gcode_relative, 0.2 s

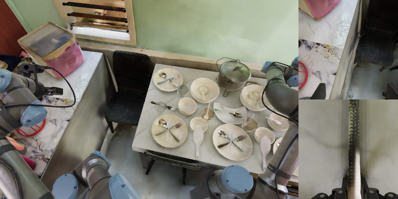R 572 -976 14, -8 -13 -99, 85 -52 0, 21. L 373 439 434, 49 2 -87, 0 -100 -2, 88. Camera -118 -6 1075, 56 -1 -83, -5 -100 -3

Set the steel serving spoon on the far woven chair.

T1 G91 G1 X0.1 Y0.2 Z-0.8 A0.0 B0.1 C0.0 S42.2
